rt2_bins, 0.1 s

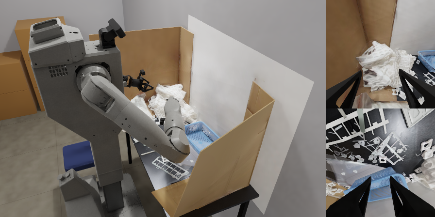R 469 -53 101, 18 -4 -98, 39 92 3, 46. L 415 345 233, 93 2 -36, 2 -100 0, 89. Camera -76 -1204 1138, 30 77 -56, 93 -36 0

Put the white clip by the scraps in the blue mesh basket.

0 126 130 117 123 122 135 122 128 128 128 128 128 128 2
